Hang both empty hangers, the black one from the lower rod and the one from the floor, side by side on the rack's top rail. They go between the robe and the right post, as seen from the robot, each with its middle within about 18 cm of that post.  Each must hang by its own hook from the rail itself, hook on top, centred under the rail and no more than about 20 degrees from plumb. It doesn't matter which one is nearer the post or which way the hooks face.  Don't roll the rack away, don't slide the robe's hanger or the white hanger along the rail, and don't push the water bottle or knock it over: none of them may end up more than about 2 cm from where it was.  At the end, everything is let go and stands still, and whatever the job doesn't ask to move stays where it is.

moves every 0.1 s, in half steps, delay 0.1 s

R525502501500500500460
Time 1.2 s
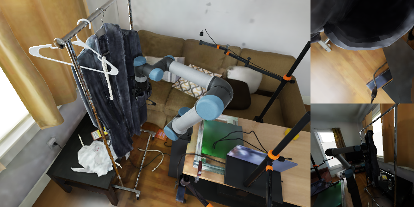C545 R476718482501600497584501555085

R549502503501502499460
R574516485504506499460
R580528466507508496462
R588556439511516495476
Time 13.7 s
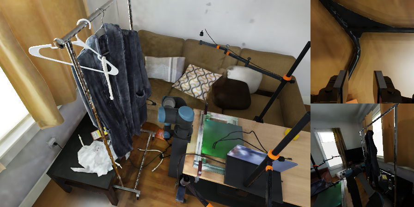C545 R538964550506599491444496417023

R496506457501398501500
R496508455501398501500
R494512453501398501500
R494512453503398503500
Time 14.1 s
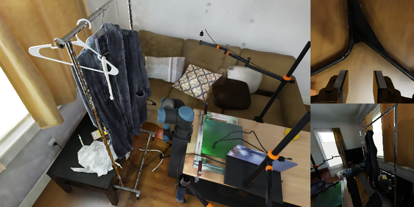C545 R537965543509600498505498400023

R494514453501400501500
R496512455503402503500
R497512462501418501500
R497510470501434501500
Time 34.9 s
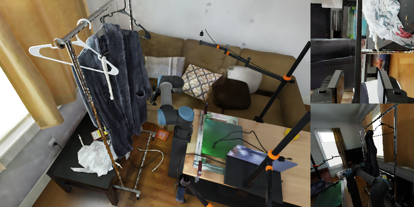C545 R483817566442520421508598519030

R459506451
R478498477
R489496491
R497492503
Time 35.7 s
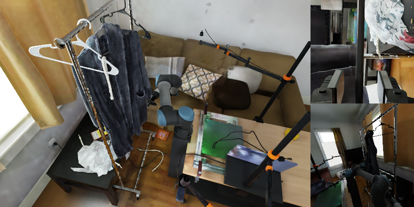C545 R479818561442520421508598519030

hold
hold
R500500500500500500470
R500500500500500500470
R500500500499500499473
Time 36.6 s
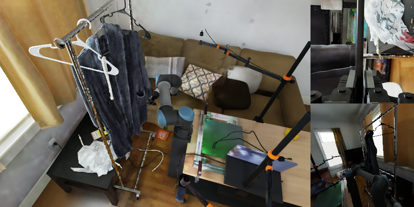C545 R479818561442520421509598519007

R497460500
R493434498500500494494
R486424497499500490494
R479438498495500483494
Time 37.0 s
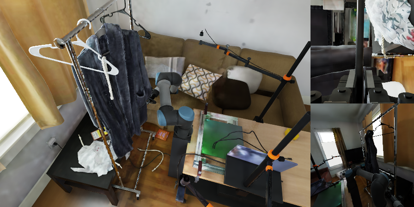C545 R478806561443522421513598518007

R472460499492500480494
R475500499494500479494
R479522498494500479494
R500554494496500481494
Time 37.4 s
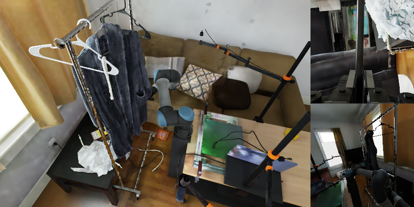C545 R474805561446526420524596515007

R517570489495500483494
R543574484496500487494
R556568483495500489494
R571550479496500493494
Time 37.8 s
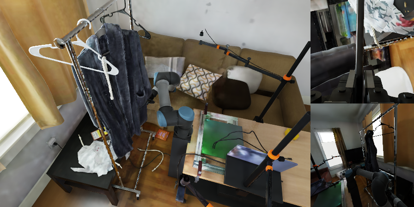C545 R479816559448529419533594512007

R577538477497500494494
R583516471499500499494
R584504473500500503494
R584488476501500507494
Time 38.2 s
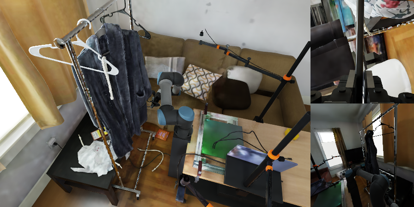C545 R494820554449529419534593512007

R584484478503500509494
R587468478503502509494
R591456477503502509494
R587424478498502507494
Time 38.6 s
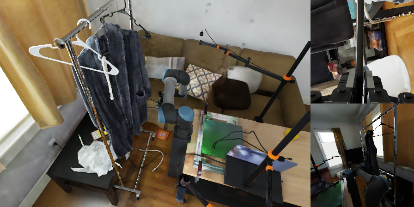C545 R509815550447527420530595512007

R581402478497500506494
R573374481496502504494
R569364479498504504494
R563356479500506503494
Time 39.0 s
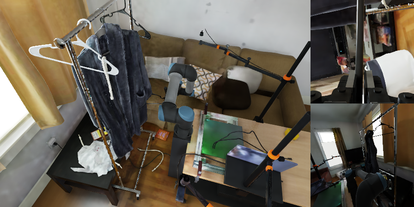C545 R524791546445524420527596510007

R560356476503506503494
R552352479504508502494
R543348481504508502494
R526346484503510500494
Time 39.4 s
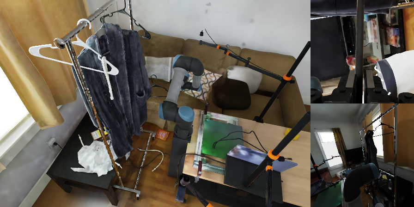C545 R532768542442525423526596511007

R516344485501508501494
R498346486503508503494
R485346487503506503494
R469348488503506503494
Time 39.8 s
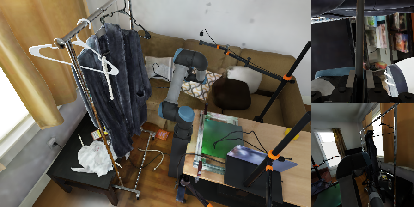C545 R532736540438525426526596511007

R464346488503506503494
R459348486503506503494
R458348485501506501494
R455350485500506500494
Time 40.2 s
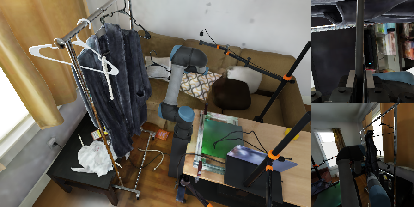C545 R526712537435526428525596512007

R454350486500506500494
R454350489501506499494
R454350492501506499494
R451352491500506497494
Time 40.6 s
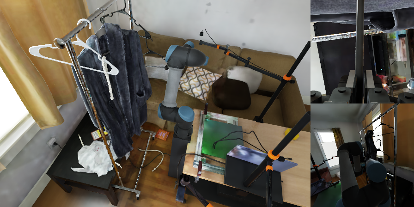C545 R517684535433526431526596511007

R449352493499508499494
R448352494499508496494
R448352497499508496494
R448352503497506494494
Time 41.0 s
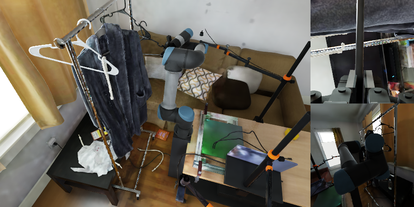C545 R508657534430527434528595509007

R447354508496506493494
R453370514496504493494
R460386516497504494494
R473418518
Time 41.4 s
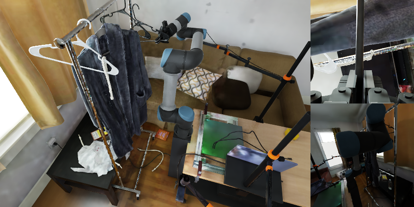C545 R499633535429528435532594506007

R480440516497502497494
R490472512
R497490508
R501502507
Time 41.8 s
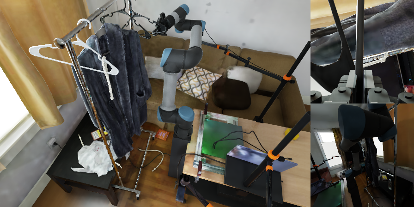C545 R497625537429529436534594505007

R501502507
R501502507
R501502507
R501502504
hold
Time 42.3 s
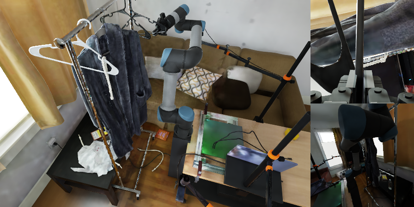C545 R497625537429528435534594504007

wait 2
R478508515499500499494
R457514527496500496494
R429516542497500494494
R419512546
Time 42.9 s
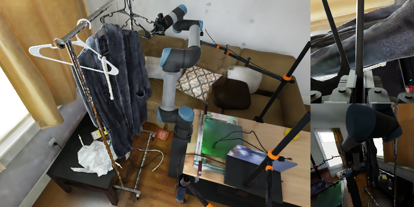C545 R490627541430529435536593503007

R415496547
R419480546501500501494
R431456540503500506494
R440442535505500509494
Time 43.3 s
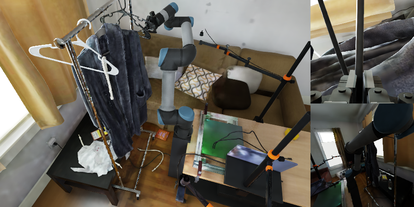C545 R475623551429529436534594504007

R460430521507500513494
R473428515508500514494
R496446501511500517494
R509464495511498517494
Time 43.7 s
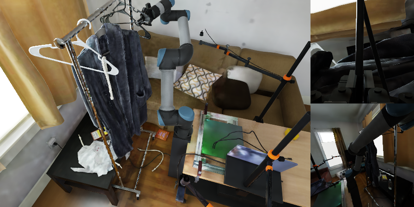C545 R470612553427526437527596508007

R522502485512498519494
R523524484512500519494
R519546485511500514494
R512548489507500510494
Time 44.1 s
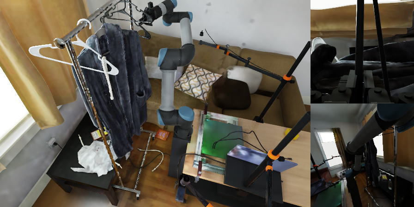C545 R474615551424522438516598515007

R506544492503500506494
R503538492
R502532493
R500528494
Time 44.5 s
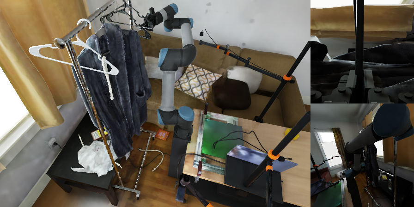C545 R475623551424520439513598516007

R502516496
R502504496
R500498494
R500498494
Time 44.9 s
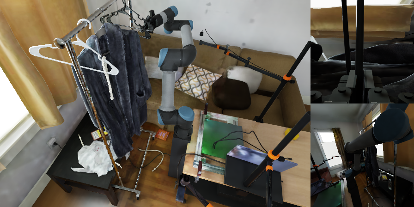C545 R475626551424520439513598516007

R500498494
R500498494
R502498496
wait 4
R500500500501500501523
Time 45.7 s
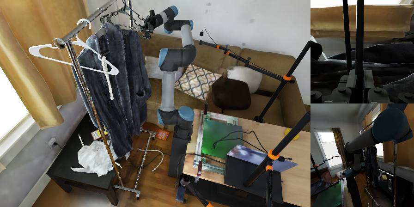C545 R475625550424521439513598516007

R500500500501500501523
R512496510500500500523
R523494519500500500512
R539490532
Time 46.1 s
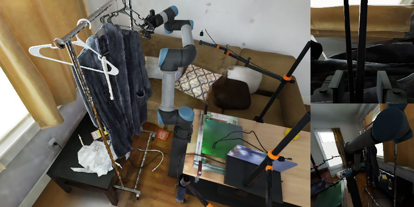C545 R477625551424521439513598517029

R544492541
R540508542
R530526538499498499500
R513560532
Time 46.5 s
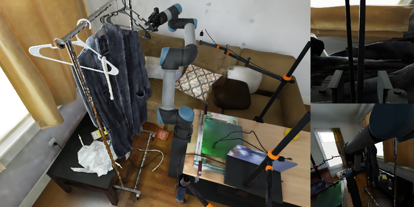C545 R484626558424521438513598517030

R505582528
R503616530
R509634533
R515634530
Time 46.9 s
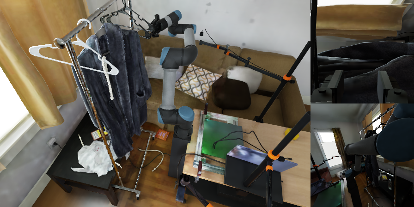C545 R485646563424521438513598517030

R516620526
R512588519
R509570516500502500500
R505536509
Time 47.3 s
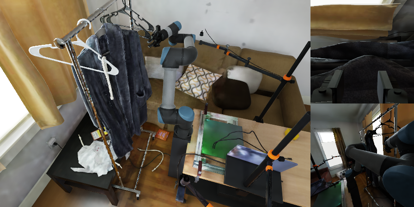C545 R487661565424522439514598517030

R504520507
R500506506
R500506506
R501504504
R501504504
R500504503
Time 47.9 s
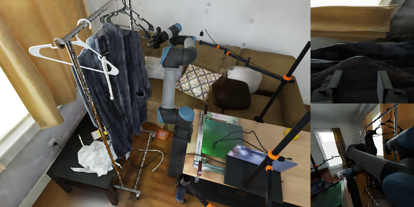C545 R488662566424521439514598517030

hold
hold
hold
hold
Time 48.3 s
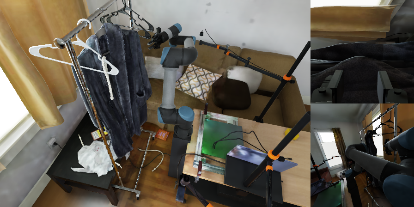C545 R488662566424521439514598517030

hold
hold
hold
hold
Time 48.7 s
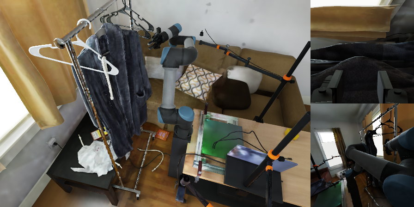C545 R488662566424521439514598517030

hold
hold
hold
hold
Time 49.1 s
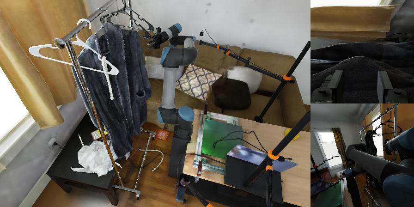C545 R487662566424521439514598517030

hold
hold
hold
hold
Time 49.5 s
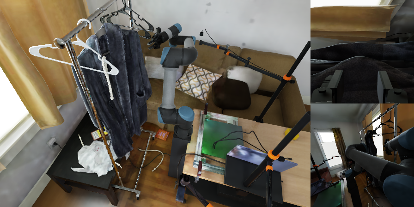C545 R487662566424521439514598517030

done
